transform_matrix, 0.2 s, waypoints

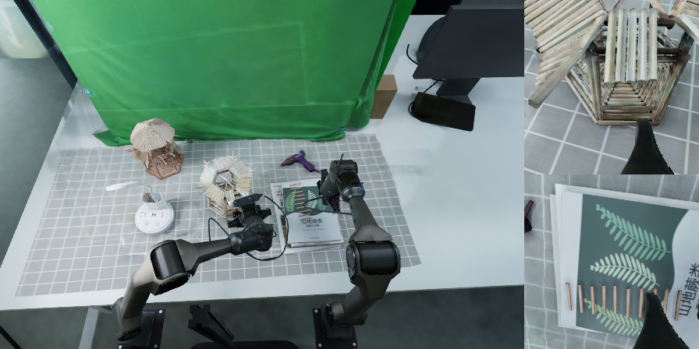R 357 -288 140, 14 1 -99, -97 -19 -14, 30. L 333 -17 102, 70 26 -67, 32 -95 -3, 39. Camera -111 -49 1025, 54 -3 -84, -2 -100 2
right matrix: 0.186 -0.972 0.141 0.357 -0.982 -0.187 0.012 -0.288 0.015 -0.141 -0.990 0.140; gripper: 0.030
left matrix: 0.637 0.322 0.700 0.333 0.195 -0.946 0.258 -0.017 0.746 -0.027 -0.666 0.102; gripper: 0.039

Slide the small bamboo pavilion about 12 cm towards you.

right matrix: 0.187 -0.972 0.141 0.357 -0.982 -0.187 0.010 -0.288 0.017 -0.140 -0.990 0.140
left matrix: 0.649 0.298 0.700 0.333 0.198 -0.955 0.223 -0.024 0.734 -0.006 -0.679 0.100; gripper: 0.040
